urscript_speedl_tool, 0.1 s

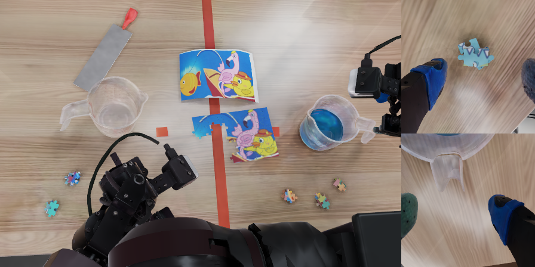R 443 733 304, -1 100 1, 18 -1 98, 52. L 47 829 154, 18 98 11, 53 -1 -85, 55. Camera 853, 16 93 32, 99 -17 0

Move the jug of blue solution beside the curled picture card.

speedl(in_tool([-0.013, 0.009, 0.063, -0.02, 0.00, 0.04]), a=5) # right
rq_move(112) # right
speedl(in_tool([-0.002, 0.016, 0.034, -0.03, 0.01, 0.01]), a=5) # left
rq_move(105) # left
